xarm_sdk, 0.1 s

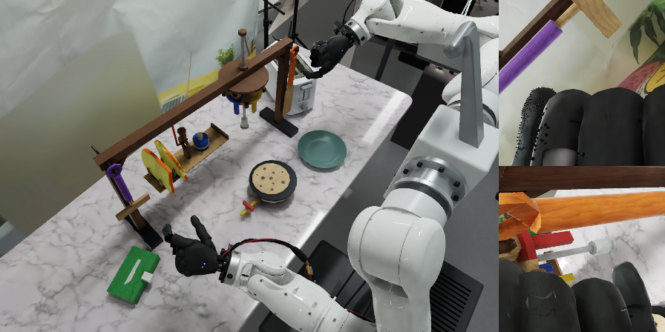R 465 -313 313, 44 -6 -90, -14 -99 -1, 41, tips 10 -128 212, 26 -166 200, 12 -122 113, 25 -126 115, 25 -115 98. L 426 336 239, 84 -55 2, 55 84 2, 48, tips -25 137 195, -14 190 200, -8 130 109, -4 126 98, 9 126 85. Camera 41 551 1052, 36 -46 -81, -79 -61 0
right.set_servo_cartesian([464.6, -312.5, 312.7, -179.6, -26.2, -8.2])
right.set_gripper_position(380)
right.move_thumb(10.2, -127.9, 211.6)
right.move_index(25.9, -166.4, 200.4)
right.move_middle(12.5, -121.6, 112.7)
right.move_ring(25.3, -125.8, 114.8)
right.move_little(25.1, -114.8, 97.8)
left.set_servo_cartesian([426.1, 336.3, 239.1, 36.0, 88.3, 2.8])
left.set_gripper_position(434)
left.move_thumb(-25.4, 136.9, 195.5)
left.move_index(-13.7, 190.4, 199.6)
left.move_middle(-8.5, 130.1, 109.1)
left.move_ring(-3.9, 126.2, 97.6)
left.move_little(8.6, 125.8, 85.2)

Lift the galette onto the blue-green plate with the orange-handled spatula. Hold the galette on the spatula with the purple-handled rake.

right.set_servo_cartesian([468.4, -303.4, 303.1, -179.7, -31.9, -8.1])
right.set_gripper_position(408)
right.move_thumb(10.4, -128.1, 211.5)
right.move_index(26.0, -166.2, 200.2)
right.move_middle(12.3, -121.7, 112.6)
right.move_ring(25.2, -125.8, 114.7)
left.set_servo_cartesian([462.6, 341.3, 245.9, 20.8, 88.6, -5.9])
left.move_thumb(-25.4, 136.8, 195.5)
left.move_index(-14.1, 190.9, 199.7)
left.move_middle(-8.5, 130.1, 109.0)
